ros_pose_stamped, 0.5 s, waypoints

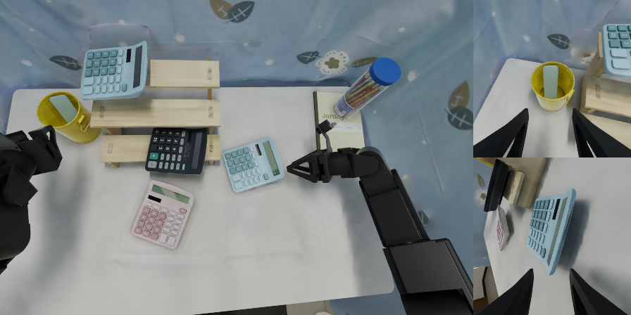R 424 -237 66, 13 80 -59, 38 -59 -72, 39. L 500 307 194, 81 13 -57, 16 -99 1, 49. Camera 296 -26 663, 26 -10 -96, -9 -99 8
right_pose: {position: {x: 0.4243, y: -0.2369, z: 0.0660}, orientation: {x: -0.879, y: -0.144, z: -0.142, w: 0.432}}
right_gripper: {position: 0.0395}
left_pose: {position: {x: 0.4997, y: 0.3070, z: 0.1943}, orientation: {x: -0.884, y: -0.075, z: -0.461, w: 0.033}}
left_gripper: {position: 0.0489}

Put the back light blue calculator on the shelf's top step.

right_pose: {position: {x: 0.4342, y: -0.2307, z: 0.0653}, orientation: {x: -0.895, y: -0.077, z: -0.147, w: 0.415}}
right_gripper: {position: 0.0398}
left_pose: {position: {x: 0.4998, y: 0.3068, z: 0.1943}, orientation: {x: -0.884, y: -0.074, z: -0.461, w: 0.032}}
left_gripper: {position: 0.0503}
